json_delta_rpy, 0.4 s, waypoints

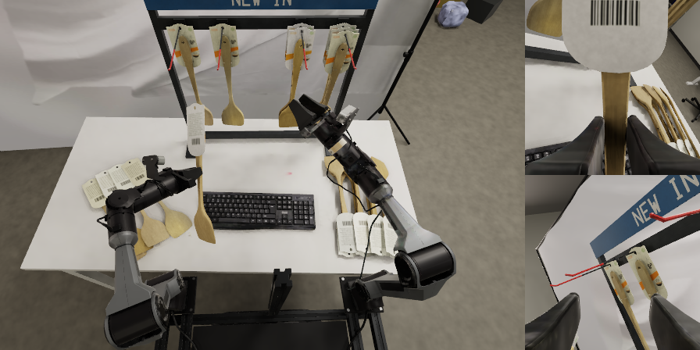R 380 -73 490, 66 67 34, 74 -53 -41, 49. L 278 213 321, 67 -63 -39, -37 -74 56, 17. Camera -146 24 1016, 51 0 -86, 0 -100 0

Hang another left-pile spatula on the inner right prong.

{"right": {"position": {"x": -69.4, "y": 40.0, "z": 43.4}, "rotation": {"roll": 11.0, "pitch": 1.2, "yaw": 28.9}, "grip": 0.50}, "left": {"position": {"x": -40.1, "y": -105.0, "z": 115.5}, "rotation": {"roll": -10.6, "pitch": -17.1, "yaw": -19.6}, "grip": 0.00}}
